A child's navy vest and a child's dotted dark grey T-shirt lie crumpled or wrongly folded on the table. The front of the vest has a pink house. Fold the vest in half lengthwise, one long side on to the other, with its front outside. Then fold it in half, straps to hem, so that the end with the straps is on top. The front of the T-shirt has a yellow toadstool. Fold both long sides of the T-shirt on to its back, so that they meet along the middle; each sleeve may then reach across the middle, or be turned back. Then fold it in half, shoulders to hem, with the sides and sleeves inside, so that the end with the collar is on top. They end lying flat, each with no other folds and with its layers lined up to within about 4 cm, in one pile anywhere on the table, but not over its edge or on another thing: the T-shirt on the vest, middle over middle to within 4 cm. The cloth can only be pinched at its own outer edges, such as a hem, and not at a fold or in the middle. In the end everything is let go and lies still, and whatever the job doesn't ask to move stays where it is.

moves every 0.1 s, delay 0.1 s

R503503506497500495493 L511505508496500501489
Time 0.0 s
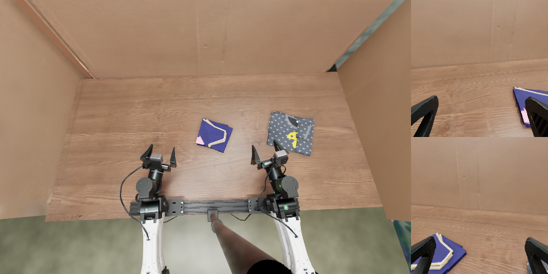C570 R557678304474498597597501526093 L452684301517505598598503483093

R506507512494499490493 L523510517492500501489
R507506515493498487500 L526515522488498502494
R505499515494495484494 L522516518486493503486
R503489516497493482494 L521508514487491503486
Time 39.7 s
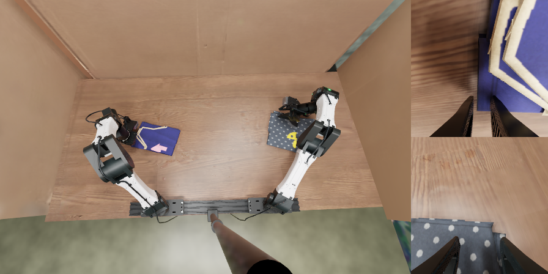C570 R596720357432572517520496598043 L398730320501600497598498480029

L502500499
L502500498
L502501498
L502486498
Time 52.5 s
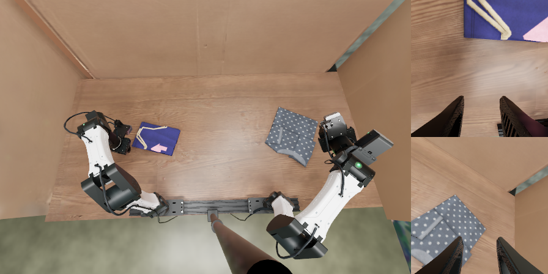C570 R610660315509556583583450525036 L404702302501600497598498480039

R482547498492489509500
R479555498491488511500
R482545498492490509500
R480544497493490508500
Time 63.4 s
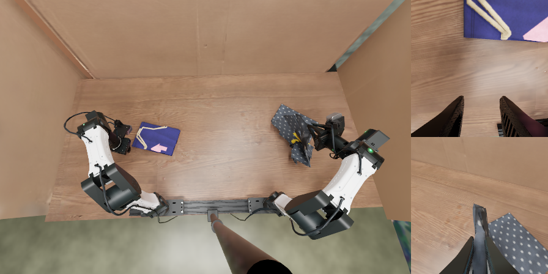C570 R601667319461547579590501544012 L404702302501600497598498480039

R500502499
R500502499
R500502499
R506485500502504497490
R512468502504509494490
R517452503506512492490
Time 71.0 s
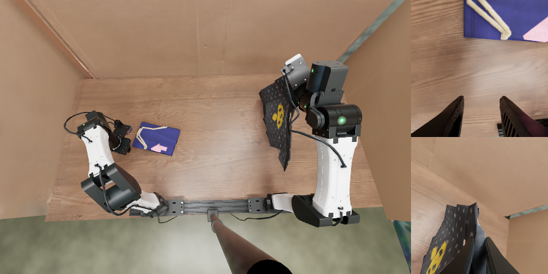C570 R570625341514557581577442528012 L404702302501600497598498480039

R479521506494504497490
R481522507494504497490
R478522507495504496490
R471527507494503496490
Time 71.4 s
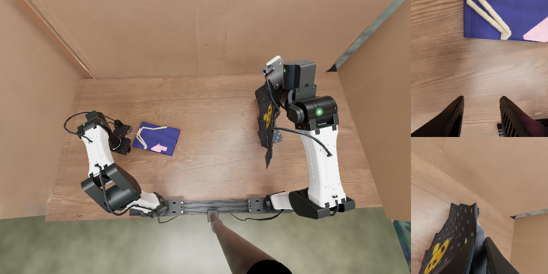C570 R560631344515561578575442531012 L404702302501600497598498480039

R480523505495503496490
R483527504495503499490
R483530503494504502490
R477534505494503504490
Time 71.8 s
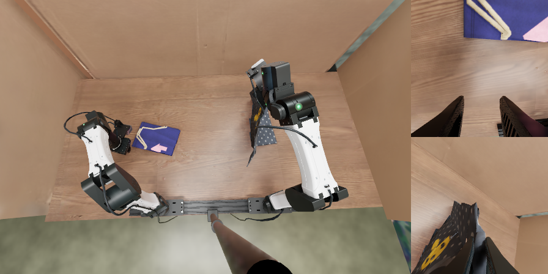C570 R552639346517565575575443533012 L404702302501600497598498480039

R481529505495502504490
R483527504495502502490
R485523503496502502490
R484522503496501501490
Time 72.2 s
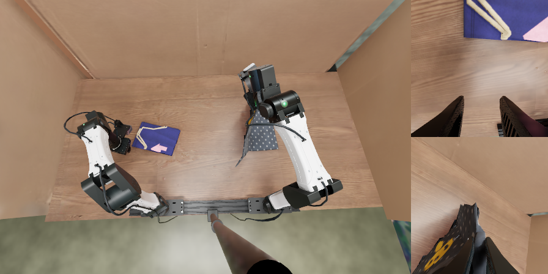C570 R547647347515569571578448534012 L404702302501600497598498480039

R487521502496501500490
R489519502497501500490
R491516501
R492515500497500499490
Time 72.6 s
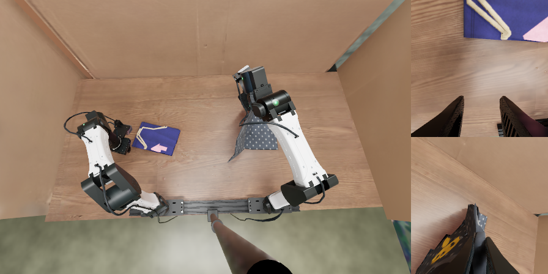C570 R543651348514570570580450535012 L404702302501600497598498480039

R492514500497500499490
R492514501497500499490
R492515501497500499490
R493513500
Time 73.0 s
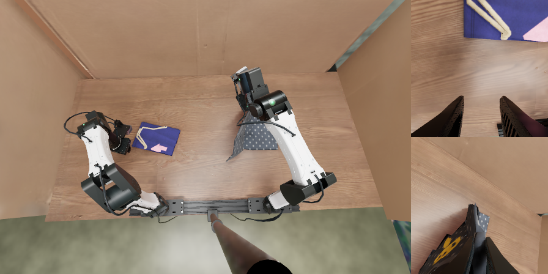C570 R541653349513571569580451535012 L404702302501600497598498480039

R495511499
R496508499
R497507499
R497507499
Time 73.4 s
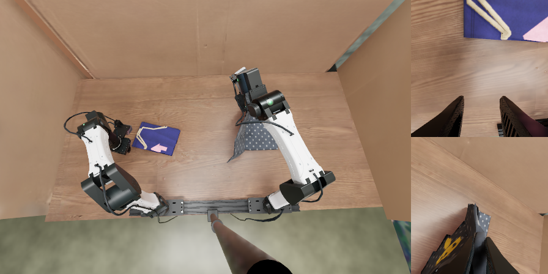C570 R541654349513572568581452535012 L404702302501600497598498480039

R497507499
R497507499
R499505500
R500502500
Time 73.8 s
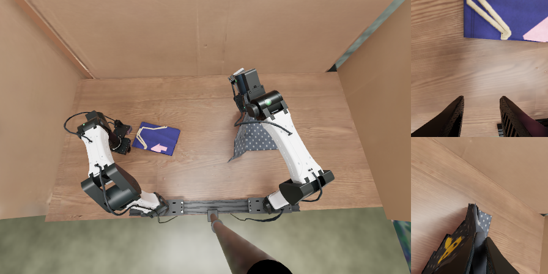C570 R539656349513573568580452536012 L404702302501600497598498480039

hold
hold
hold
hold
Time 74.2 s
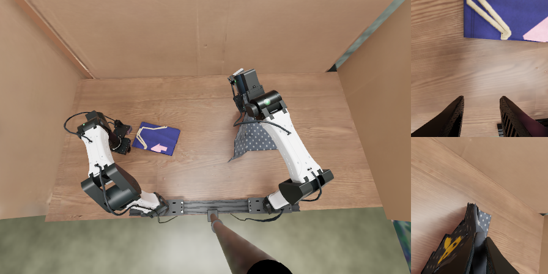C570 R540656349514572567580451536012 L404702302501600497598498480039

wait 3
R492511506498504506490
R483522512496508512490
R483521512496507512490
R478519514498508516490
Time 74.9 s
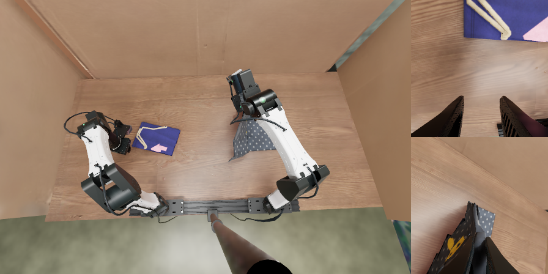C570 R538662351515576564583455534012 L404702302501600497598498480039

R475513515500510519490
R476508514501509518490
R474513516500509518490
R472514518501510519490
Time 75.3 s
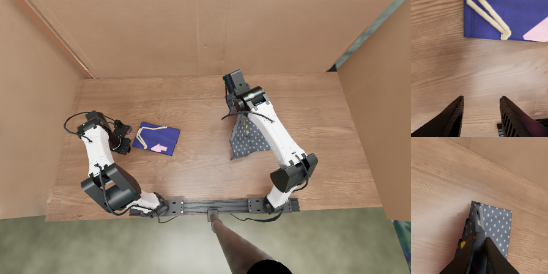C570 R532671354513580559590466527012 L404702302501600497598498480039

R471513519502510518490
R470516519501510517490
R469517520501511516490
R468518521502511516490
